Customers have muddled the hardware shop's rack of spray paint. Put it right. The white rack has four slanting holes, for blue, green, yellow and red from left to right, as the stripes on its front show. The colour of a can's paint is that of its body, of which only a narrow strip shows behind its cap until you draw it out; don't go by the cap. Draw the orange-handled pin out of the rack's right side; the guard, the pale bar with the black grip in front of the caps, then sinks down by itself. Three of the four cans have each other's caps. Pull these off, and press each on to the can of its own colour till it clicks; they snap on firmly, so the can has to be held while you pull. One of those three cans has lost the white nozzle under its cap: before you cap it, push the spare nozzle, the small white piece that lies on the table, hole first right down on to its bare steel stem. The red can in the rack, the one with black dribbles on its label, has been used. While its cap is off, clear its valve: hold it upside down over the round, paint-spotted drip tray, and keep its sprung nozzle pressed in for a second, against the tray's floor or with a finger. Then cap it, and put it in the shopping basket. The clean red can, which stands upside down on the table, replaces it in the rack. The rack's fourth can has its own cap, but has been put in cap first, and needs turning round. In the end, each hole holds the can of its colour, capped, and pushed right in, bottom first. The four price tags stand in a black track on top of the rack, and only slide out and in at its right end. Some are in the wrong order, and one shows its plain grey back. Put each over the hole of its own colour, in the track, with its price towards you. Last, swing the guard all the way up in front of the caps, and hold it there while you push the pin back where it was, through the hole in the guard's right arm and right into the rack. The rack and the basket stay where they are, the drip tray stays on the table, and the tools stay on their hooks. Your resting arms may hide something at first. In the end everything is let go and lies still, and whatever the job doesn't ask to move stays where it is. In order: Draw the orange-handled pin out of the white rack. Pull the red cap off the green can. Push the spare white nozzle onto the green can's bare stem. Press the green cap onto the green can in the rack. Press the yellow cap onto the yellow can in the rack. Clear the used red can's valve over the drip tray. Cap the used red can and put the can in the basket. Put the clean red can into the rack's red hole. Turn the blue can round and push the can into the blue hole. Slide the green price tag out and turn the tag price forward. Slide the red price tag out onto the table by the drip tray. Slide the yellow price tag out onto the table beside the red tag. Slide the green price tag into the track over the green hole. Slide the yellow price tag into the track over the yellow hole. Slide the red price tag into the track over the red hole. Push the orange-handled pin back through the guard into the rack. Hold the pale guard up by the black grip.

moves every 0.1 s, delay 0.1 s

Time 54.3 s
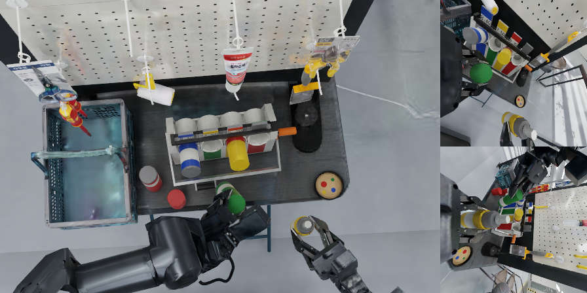C577 R552860289445530578582500557044e627799189 L512850300527573563558540429044e427794238

L492489488515510509490
L491489488515510509490
L492490487514511509490
L492489489515511509490
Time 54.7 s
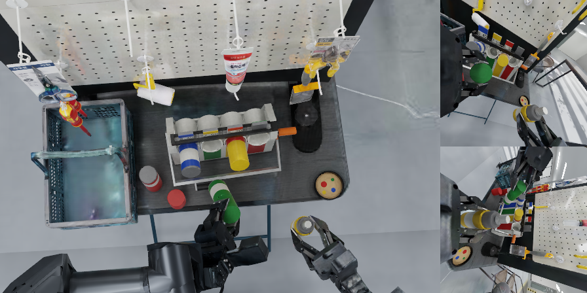C577 R552860289445530578582500557044e627799189 L509846295528562573542561433044e422792237

L493489491515510509490
L494490493514510509490
L497489497514510508490
L498488501515510509490
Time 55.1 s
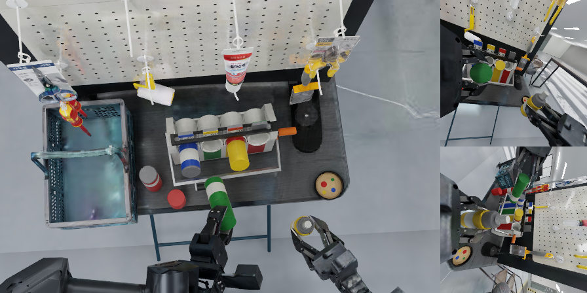C577 R552860289445530578582500557044e627799189 L507842292532549581524578443044e418787238

L499488502515510509490
L499489502515510509490
L500493501508506505490
L500497500502502502490
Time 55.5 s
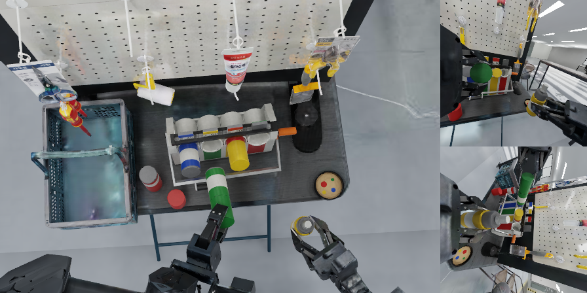C577 R552860289445530578582500557044e627799189 L507838293538537585507590457044e417782240

L501497500
L501498500
hold
hold
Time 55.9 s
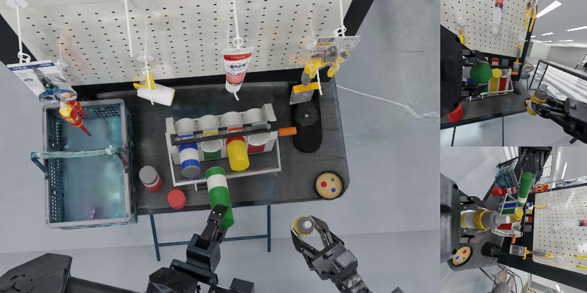C577 R552860289445530578582500557044e627799189 L507838292538537584506590458044e417781241

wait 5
L499503507500501499490
L498506513
L493510521500500500490
L493511525499501499490
L492511526
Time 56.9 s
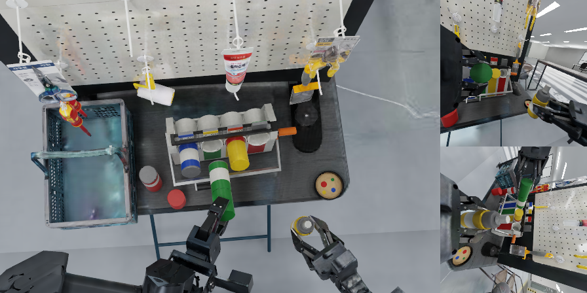C577 R552860289445530578582500557044e627799189 L507840298542537583507590457044e417779241

L492510523
L495507514
L497505510
L498505511
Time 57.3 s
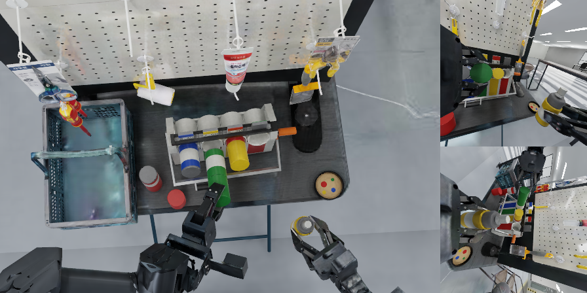C577 R552860289445530578582500557044e627799189 L505843305542537583507590456044e417778242

L498504508
L498503506
L499503506
L498504507
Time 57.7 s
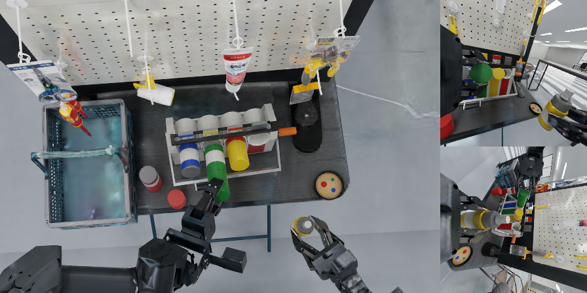C577 R552860289445530578582500557044e627799189 L505844308542537583507590457044e417778242

L498504507
L498504507
L498504507
L499503505
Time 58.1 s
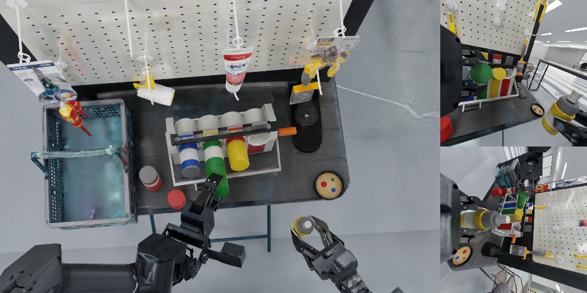C577 R552860289445530578582500557044e627799189 L504846311541537583507590457044e418778242

L499502502
hold
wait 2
R496504505500501500490 L498505508
R492508510499502500490 L497509516501500501490
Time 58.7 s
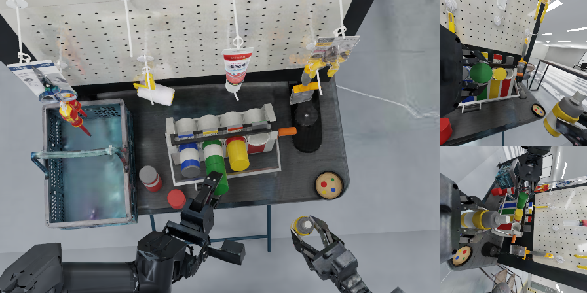C577 R551860289445530578582500557044e626799189 L504846313542537583507590457044e418778243

R485511518499503500490 L496509518
R481513524500504500490 L498508515
R480513525500503501490 L498506514
R479513525500503501490 L498506512
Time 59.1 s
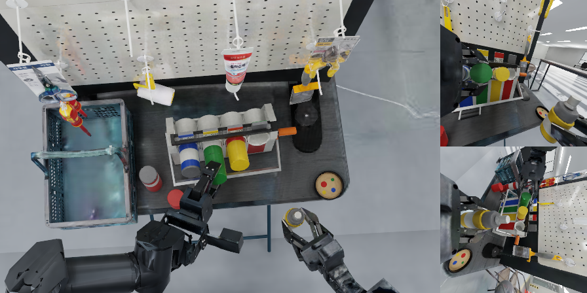C577 R547866294449532580584500554044e621805192 L503849318541536583506590457044e420779243

R479514527500504500490 L498506511501499500490
R477515527500504500490 L498506510
R484508518 L499503506
R485509518500502501490 L499502505
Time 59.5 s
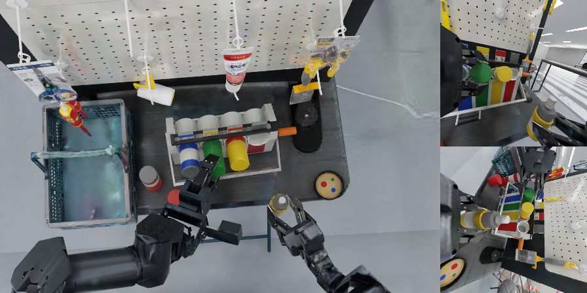C577 R539874304453533582587501550044e608814198 L502852323541536584506591458044e422781244

R484516522500503500490 L500502505
R479519525500504500490 L499503506
R484509517 L500501504
R489514512 L500500502500500500521
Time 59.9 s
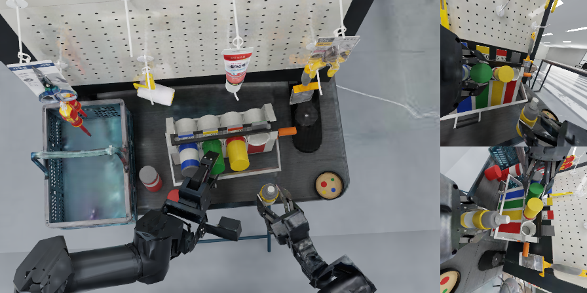C577 R534880311457534583589500546044e599819203 L502852325541536584506591458044e423781244

R493524511500501500490 L500500501500500500521
R494525507 L500500500500500500519
R494515504 L500500500500500500507
R498506503501500500521
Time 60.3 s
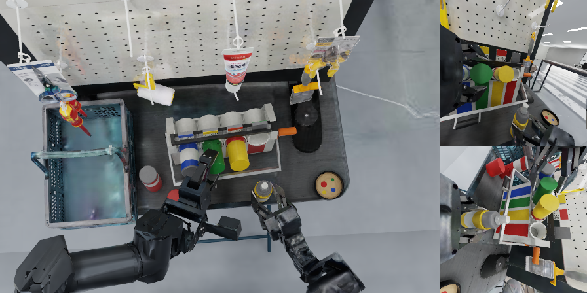C577 R531889314457534584589501545044e589822207 L502852325541536584506591458063e423781244

R499502501500500500521
R500502499499500499518
R500501500499500499505
hold
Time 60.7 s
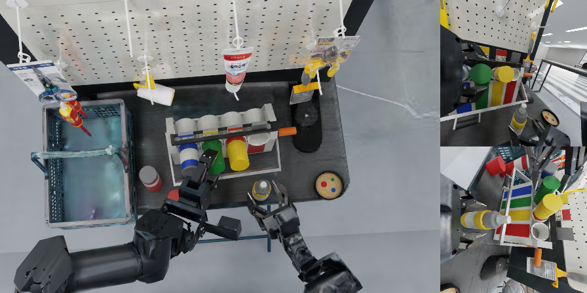C577 R530890315458534584589501545062e587822208 L502852325541536584506591459064e423781244

hold
hold
L501498494
L502495487
L505490478
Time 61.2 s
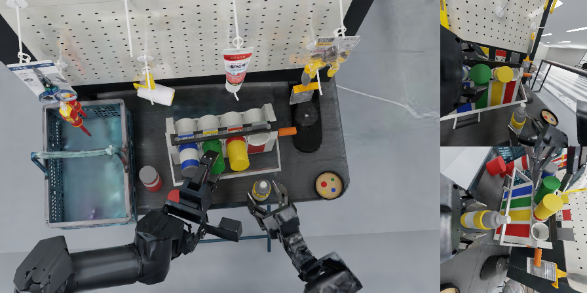C577 R530890315458535584589500545063e587822208 L503852324541535584506591459064e423781244

L507486471
L507489478
R502499496 L518494491e506507500
R504497493 L528496498e519512504
